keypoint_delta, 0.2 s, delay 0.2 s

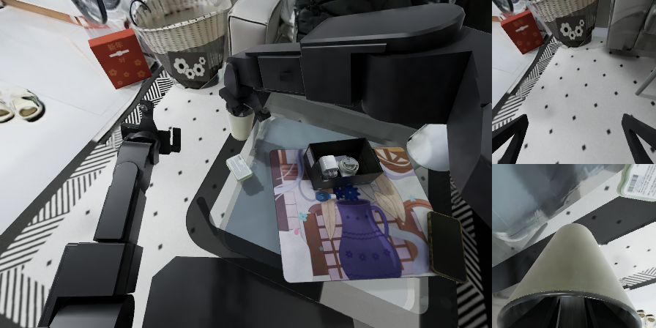R -12 485 454, -8 99 11, -79 1 -61, 22. L -247 509 400, -9 54 84, 99 15 1, 99. Base. Camera 581, 1 87 49, 100 -2 0

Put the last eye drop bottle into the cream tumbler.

R495442497512498503503501499 B500500500
